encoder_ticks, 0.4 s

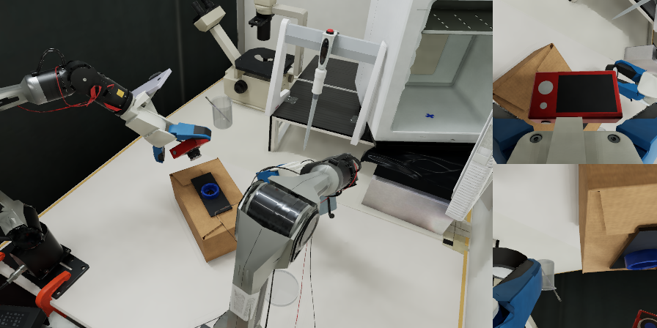R joints -9 100 -67 53 60 -134, 420 -136 126, 34 64 -69, -84 54 8, 40. L joints -29 81 -72 -11 51 93, 325 42 215, 47 -48 -74, 18 -77 62, 98. Camera -208 -416 820, 63 35 -69, 48 -88 -1
1942,3185,1284,2649,2733,525,40,1717,2969,1223,1921,2633,3105,98

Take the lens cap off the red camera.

1945,3184,1287,2647,2724,521,30,1586,2996,1203,2112,2605,3091,77
